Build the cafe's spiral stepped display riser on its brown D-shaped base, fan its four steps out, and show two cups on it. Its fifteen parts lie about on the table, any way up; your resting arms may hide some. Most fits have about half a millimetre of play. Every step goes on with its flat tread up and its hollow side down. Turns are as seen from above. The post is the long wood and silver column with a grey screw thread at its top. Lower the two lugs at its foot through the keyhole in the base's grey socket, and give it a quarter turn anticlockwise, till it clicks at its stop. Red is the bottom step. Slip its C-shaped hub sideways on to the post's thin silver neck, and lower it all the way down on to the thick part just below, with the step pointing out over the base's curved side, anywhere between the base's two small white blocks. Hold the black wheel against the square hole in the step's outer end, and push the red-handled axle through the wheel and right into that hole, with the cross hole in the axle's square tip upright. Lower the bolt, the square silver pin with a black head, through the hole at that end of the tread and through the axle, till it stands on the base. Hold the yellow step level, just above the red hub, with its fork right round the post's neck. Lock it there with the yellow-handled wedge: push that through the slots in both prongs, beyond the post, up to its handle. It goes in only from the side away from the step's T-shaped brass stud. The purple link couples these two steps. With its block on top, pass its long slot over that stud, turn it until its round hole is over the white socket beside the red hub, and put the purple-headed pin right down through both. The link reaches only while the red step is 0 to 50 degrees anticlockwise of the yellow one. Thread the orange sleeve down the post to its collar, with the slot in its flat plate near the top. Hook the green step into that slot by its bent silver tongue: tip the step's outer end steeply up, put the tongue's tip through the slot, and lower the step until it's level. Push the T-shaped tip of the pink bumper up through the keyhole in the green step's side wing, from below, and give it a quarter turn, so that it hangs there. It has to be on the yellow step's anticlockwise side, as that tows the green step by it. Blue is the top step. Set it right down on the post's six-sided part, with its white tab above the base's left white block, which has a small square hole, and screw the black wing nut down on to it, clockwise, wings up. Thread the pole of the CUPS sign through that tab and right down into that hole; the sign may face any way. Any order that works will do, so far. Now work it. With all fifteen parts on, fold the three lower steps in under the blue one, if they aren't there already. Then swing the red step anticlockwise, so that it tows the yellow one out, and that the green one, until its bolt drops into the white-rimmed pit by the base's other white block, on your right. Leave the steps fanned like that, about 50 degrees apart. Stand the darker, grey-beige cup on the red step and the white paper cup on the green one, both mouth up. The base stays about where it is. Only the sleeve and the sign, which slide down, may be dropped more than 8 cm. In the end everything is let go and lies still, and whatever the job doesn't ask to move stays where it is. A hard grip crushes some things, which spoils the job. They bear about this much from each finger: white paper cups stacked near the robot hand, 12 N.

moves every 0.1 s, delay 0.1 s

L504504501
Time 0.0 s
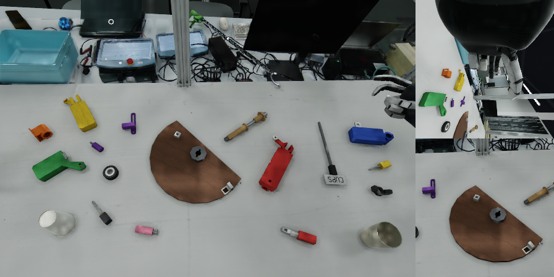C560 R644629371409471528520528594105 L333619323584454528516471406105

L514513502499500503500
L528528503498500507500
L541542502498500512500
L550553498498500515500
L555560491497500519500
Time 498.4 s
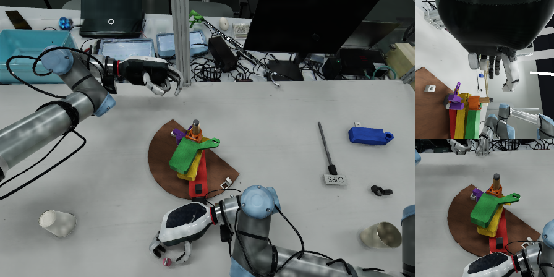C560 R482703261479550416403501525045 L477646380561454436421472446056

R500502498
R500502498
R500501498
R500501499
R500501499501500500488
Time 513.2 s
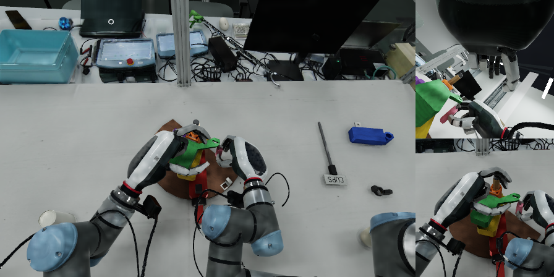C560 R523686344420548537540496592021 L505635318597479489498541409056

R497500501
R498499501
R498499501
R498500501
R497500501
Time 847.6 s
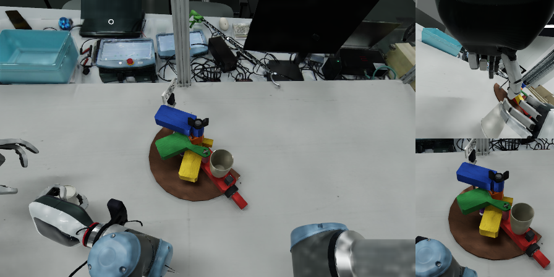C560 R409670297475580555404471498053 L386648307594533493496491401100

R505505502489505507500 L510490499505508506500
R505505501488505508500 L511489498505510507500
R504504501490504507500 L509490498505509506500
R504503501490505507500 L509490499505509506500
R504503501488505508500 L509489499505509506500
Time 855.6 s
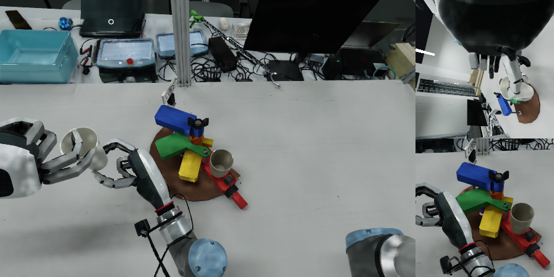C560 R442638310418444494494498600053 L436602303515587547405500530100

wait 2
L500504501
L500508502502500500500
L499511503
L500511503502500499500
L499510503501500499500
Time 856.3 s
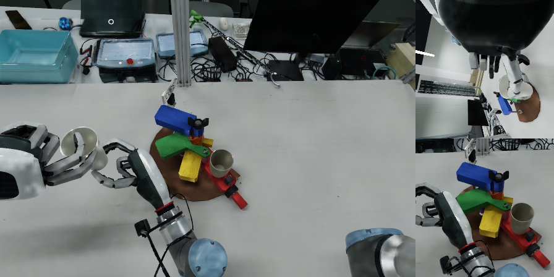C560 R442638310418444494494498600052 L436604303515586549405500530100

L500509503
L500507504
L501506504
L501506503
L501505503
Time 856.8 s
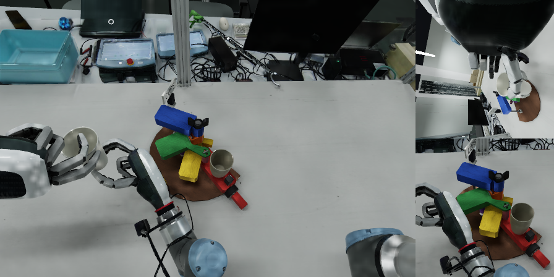C560 R442638310418444494494498600052 L436608305516585550405500530100

L501505503
L501504503
L501504502
L500503502
L500503502
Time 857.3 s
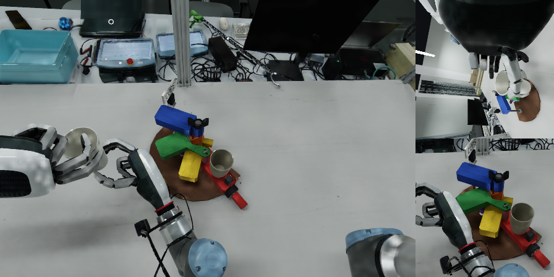C560 R442638310418444494494498600052 L437609306516585550405500530100

L500503501
L500503501
L501503501
L501503502
L501503502
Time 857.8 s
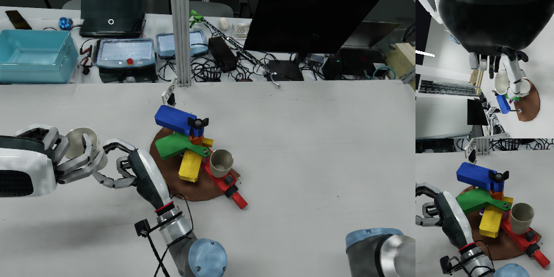C560 R442638310418444494494498600052 L437611306516585550405500530100

L500503502
L500503502
L500503502
L501503502
L501503501
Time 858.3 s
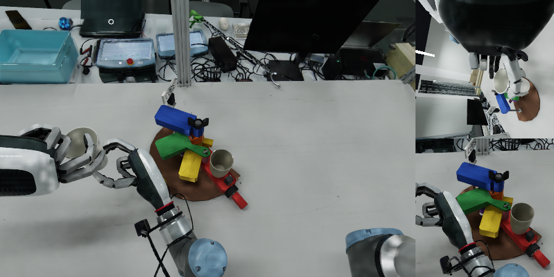C560 R442638310418444494494498600052 L437612307516585550405500530100

L501502501
hold
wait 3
L500501500501500500485
L500502500501500500485
L500502500500500500494
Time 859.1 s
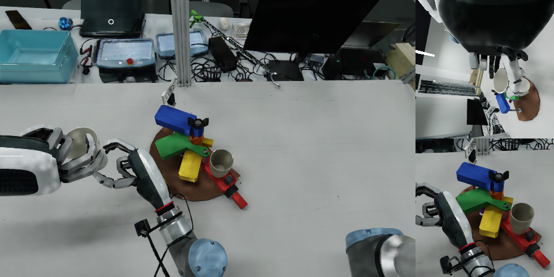C560 R442638310418444494494498600052 L437612308516585550405500530088

L500501499500500500491
L500501500500500500491
hold
hold
hold
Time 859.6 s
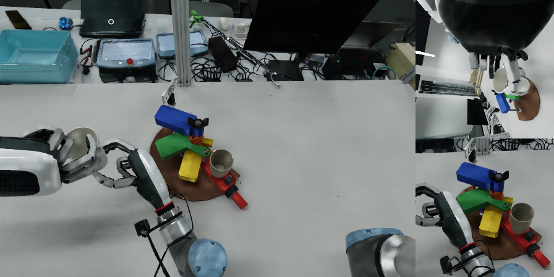C560 R442638310418444494494498600052 L437613308516585551405500530074

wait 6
L500498500
L500497500
L499495500
L500494500
L500494500
L501494500
L500493500
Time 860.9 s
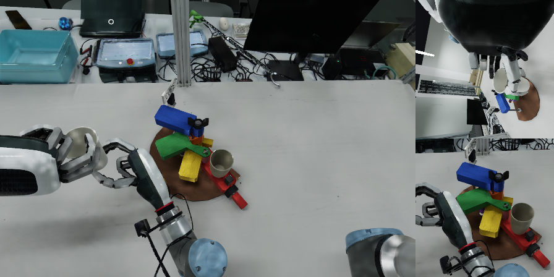C560 R442638310418443494494498600052 L437612307516585550405500530074

L501492500
L501493501
R500502501 L501494501
R500503501 L501495501
R500503501 L501495501
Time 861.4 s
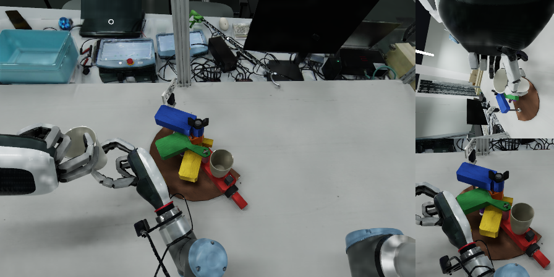C560 R442637310418443494494498600052 L437611307515585550405500530074

R500503501 L502495501
R500503501 L502495501
R500503501 L502496501
R501504501 L501497501
R501504501 L501497501
R501504501 L501498500
R501504501
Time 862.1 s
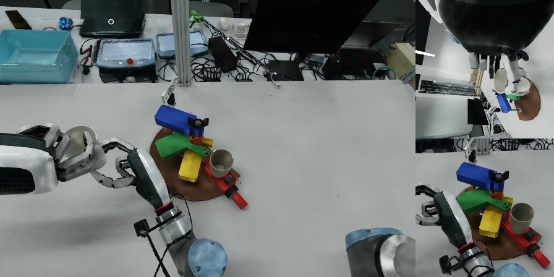C560 R442637310418443494494498600052 L437610308516585550405500530074

R501504501
R500503501
L499503499
L499503499
L499503500
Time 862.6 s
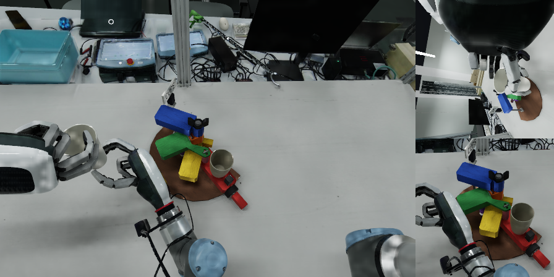C560 R442638310418444494494498600052 L437609308516584551405500530074

L499502500
L499502500
hold
hold
hold
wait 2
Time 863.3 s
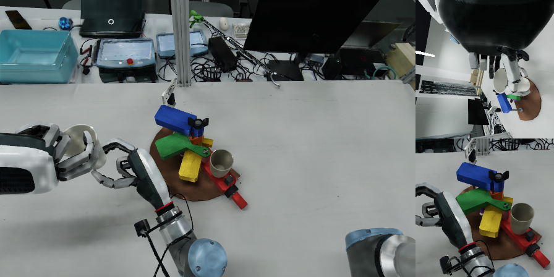C560 R442638310418444494494498600052 L437610308516585551405500530074

hold
hold
hold
R501501500500500500513 L500502500
R501501500500500500513 L500504500
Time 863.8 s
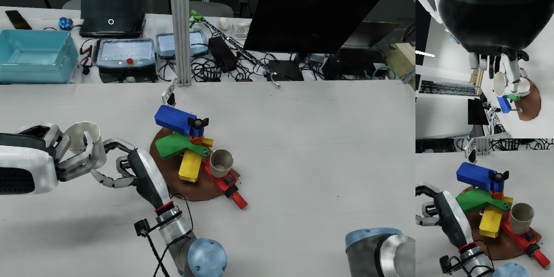C560 R442638310418444494494498600052 L437610307516585551405500530074

R502502500500500500516 L500503500
R503503500500500500515
R505505499500500500510
R506507499500500500505
R507508499
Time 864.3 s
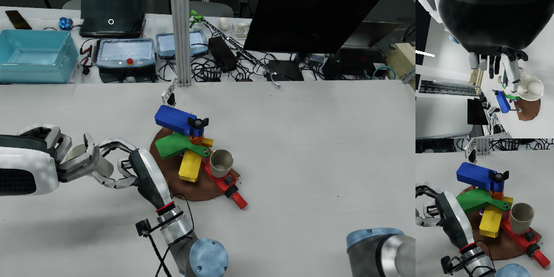C560 R443639310418443494494498600064 L437611307516585550405500530074

R506507498500500500505
R506508498500500500505
R504506498
R504506498
R504506498
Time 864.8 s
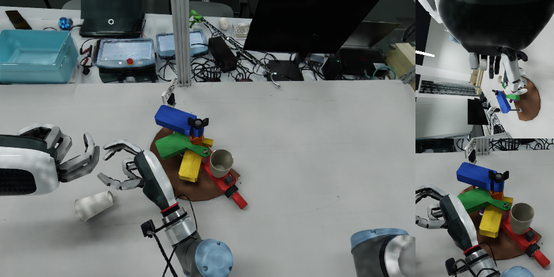C560 R445641310418443494494498600064 L437611307516585551405500530074

R504507498
R503505498
R503505498
R503505498
R502504498
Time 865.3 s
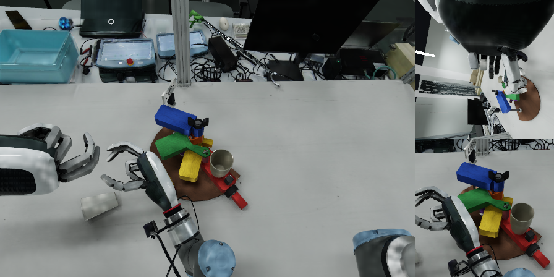C560 R447642310418443494494498600064 L437611307516585551405500530074

R502504498
R502504498
R502504498
R502504498
R502504499
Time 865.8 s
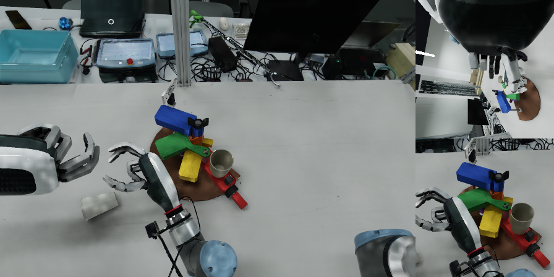C560 R448643310418443494494498600064 L437611307516585551405500530074

R502504499
R502504499
R502505498
R502505498
R502504498
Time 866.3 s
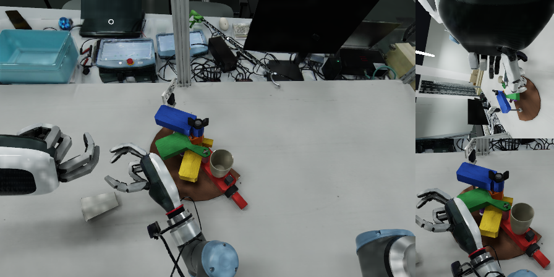C560 R448644310418443494494498600064 L437611307516585551405500530074

R502503499
R501503499
R500502499
hold
R500502499
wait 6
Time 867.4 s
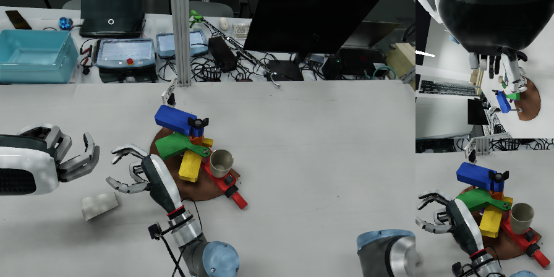C560 R449645310418443494494498600064 L437611307516585551405500530074

R503499495 L500501500499499500525
R507499490 L500501500498499500525
R510498487 L499502500497498500514
R511498487 L499502499497499500506
R510498488 L498502500497498500505
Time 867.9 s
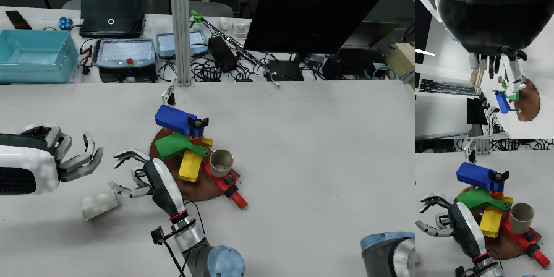C560 R451645306418443494494498600064 L437611307515586549404501529088

R510498488 L498502500497497499505
R510497488 L498503500496496499505
R511497487 L498504499495496499500
R511497487 L498504499495497500500
R511498489 L498503499495497500500
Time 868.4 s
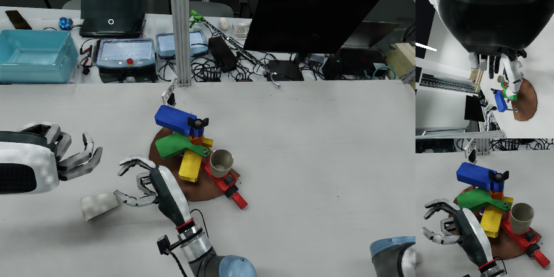C560 R456645301418443494494498600064 L436612307514588545403503524088

R511497490 L498503499495496499500
R512497491 L497504499494495499500
R513496490 L496504499493494499500
R514497491 L496505498493495499500
R513497491 L497504498493495499500
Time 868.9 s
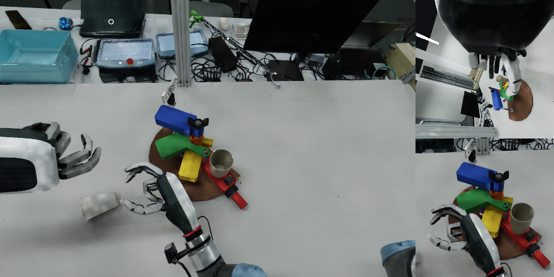C560 R461644296418443494494498600064 L435613307512592538402506517088

R514497493 L497505498493495499500
R514496494500499500500 L497504498493495500500
R516495495 L497505498493495499500
R515495494 L497504498494495499500
R514496494 L497505499494494499500
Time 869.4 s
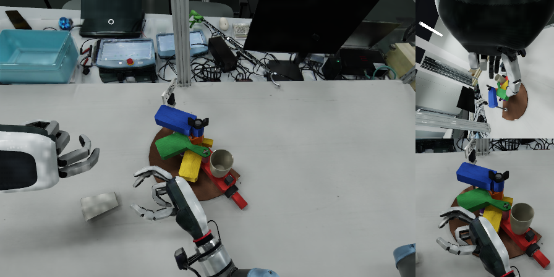C560 R468643293418443493493498600064 L433615307511595530401509509088

R514496495 L496505498494495499500
R515495496500499500500 L497505498493495499500
R516495497 L496505498493495499500
R516495496 L496505499493494500500
R515496497 L496505499494494499500
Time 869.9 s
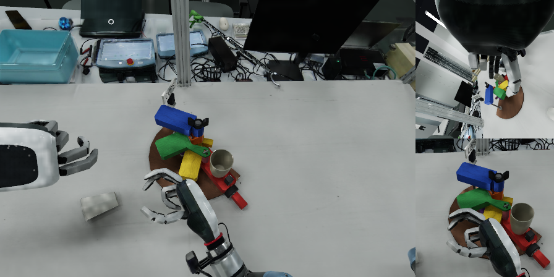C560 R474641291418443492492498600064 L432617306510597521401511500088

R515495497500499500500 L496505498494494499500
R515495498 L496505498494495499500
R516495497 L495506498493495499500
R516495497500499500500 L496506498493495499500
R515495497 L495506499493494499500
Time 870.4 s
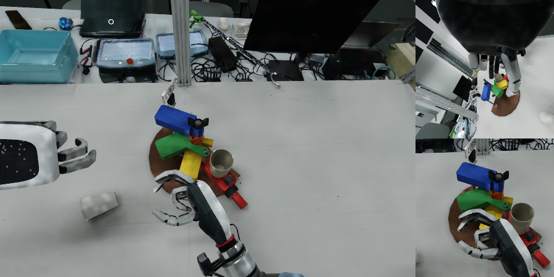C560 R482640289418444492491498600064 L430618305511599513401512491089

R515495497 L495506499494494500500
R515495497500499500500 L496506498494494500500
R516495497 L496507498494494500500
R515495497 L496506498493494499500
R515495498500499500500 L496506498494494499500
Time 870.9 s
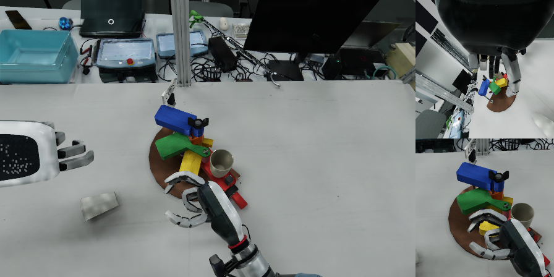C560 R489638288418444490490498599064 L428621305511599504403511481089

R515495498 L495506498494494499500
R515495497 L495506498494494499500
R516495498500499501500 L496506497493494499500
R516494497 L495507497493494499500
R515495498 L496507498494494499500
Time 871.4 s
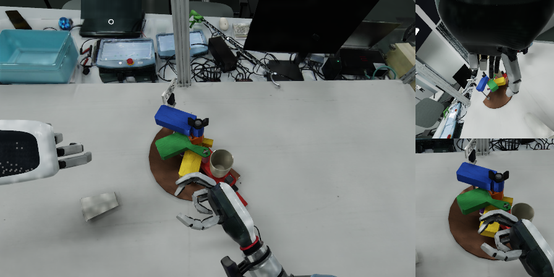C560 R495637287418443489488498599064 L426623304512599496405511471089

R515494498500499500500 L495507498494494499500
R515495498 L495508498494494500500
R516495497 L495508498494494500500
R516496497 L495508498494494499500
R515495497500499500500 L495507498494494499500
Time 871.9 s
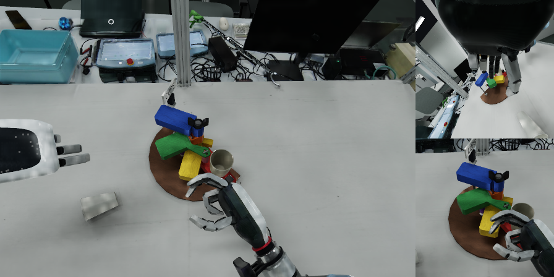C560 R502635285418443488487498599065 L424625303514598489408509462089

R515495498 L495507497494494499500
R515495497 L495508497494494500500
R516495498501499500500 L495508497494493499500
R516495497 L494508497494493499500
R515495498 L495508498494494499500
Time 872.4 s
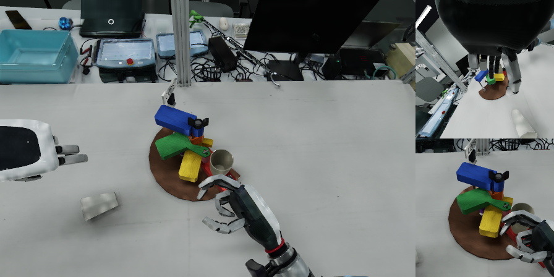C560 R510634284418444487485498599065 L422628302517597482412507452089

R515494498500499501500 L495508497494494500500
R515495498 L495508497494494500500
R516495497 L494507497495493499500
R516495497 L494508497495493499500
R515495497500499500500 L494509497495493499500
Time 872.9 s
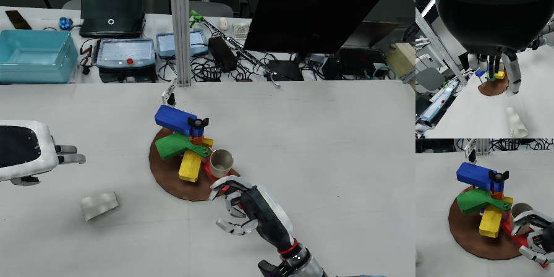C560 R517632283419443486484498599065 L420631301521595476417504444089

R515495498 L495508497494494500500
R515495498 L495508497494494499500
R516495498500499500500 L494509497494493500500
R516495497 L494508498495492499500
R515495497 L495509497495493500500
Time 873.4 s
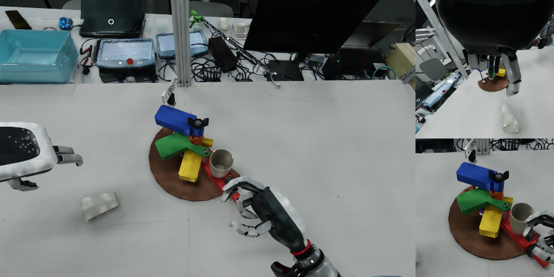C560 R524631282419443485483498598065 L417634300525592471423500436089

R514495497 L495509497495493499500
R515495498500499500500 L494509497495493500500
R516495497 L494509497495493499500
R516495497 L494509497495493499500
R515495497500499500500 L494509497495493499500
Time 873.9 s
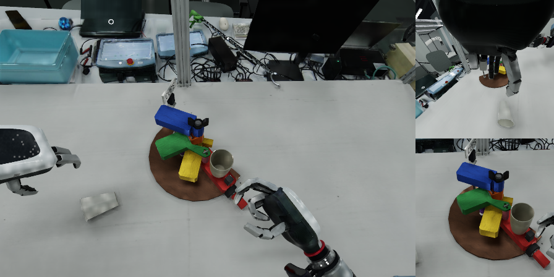C560 R531629280419443484481498598065 L415637299529590467431496428089

R509497499 L493511496495491499500
R504498500 L491514495494490500500
R499498500 L491515494493488499500
L491515495493488499500
L491515495493488499500
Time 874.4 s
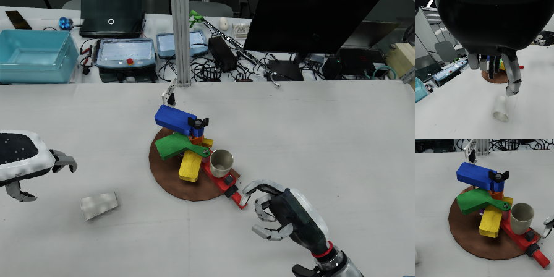C560 R534628280419444483481498598065 L412642298536586464442491419089

L491516495494488499500
L494511496496492500500
L493511496496492499500
L493511496496491499500
L491516495495488499500
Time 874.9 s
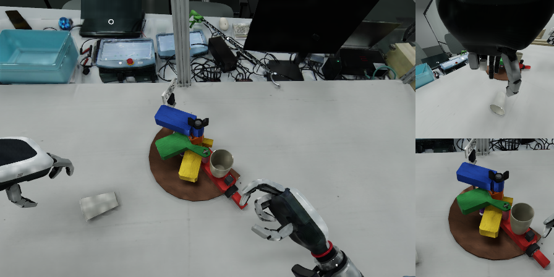C560 R534628280419443483481498598065 L409647296543583464454485412089

L494512496496491500500
L493512496497492500500
L493513496497491499500
L491516495496489499500
L493512496497491499500
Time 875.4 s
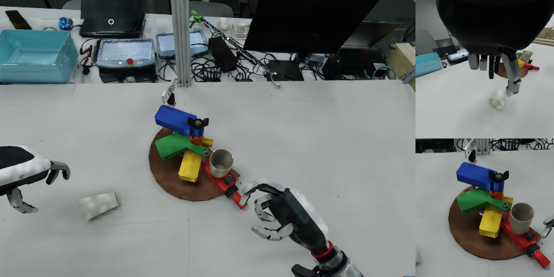C560 R534628280419443483481498598065 L406652295549580467468481407089

L493513496497491500500
L493514496498490500500
L493516496498488499500
L493514496498490499500
L493515496498491499500
